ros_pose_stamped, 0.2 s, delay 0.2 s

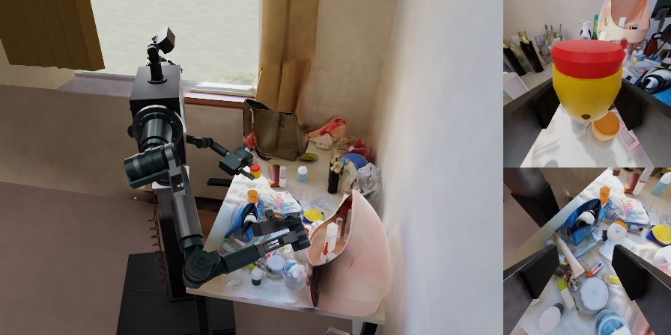R 351 -322 170, -16 70 -70, 97 22 0, 59. L 367 73 127, 70 -67 -26, -70 -72 -1, 51. Camera 149 -1369 1162, 11 82 -56, 99 -14 0
right_pose: {position: {x: 0.3509, y: -0.3223, z: 0.1704}, orientation: {x: -0.574, y: -0.720, z: -0.243, w: 0.305}}
right_gripper: {position: 0.0589}
left_pose: {position: {x: 0.3671, y: 0.0733, z: 0.1270}, orientation: {x: 0.735, y: -0.300, z: 0.565, w: 0.225}}
left_gripper: {position: 0.0509}

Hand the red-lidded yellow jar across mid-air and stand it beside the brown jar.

right_pose: {position: {x: 0.3182, y: -0.4385, z: 0.1370}, orientation: {x: -0.596, y: -0.720, z: -0.223, w: 0.277}}
right_gripper: {position: 0.0561}
left_pose: {position: {x: 0.3607, y: 0.1885, z: 0.0911}, orientation: {x: 0.781, y: -0.148, z: 0.596, w: 0.111}}
left_gripper: {position: 0.0462}
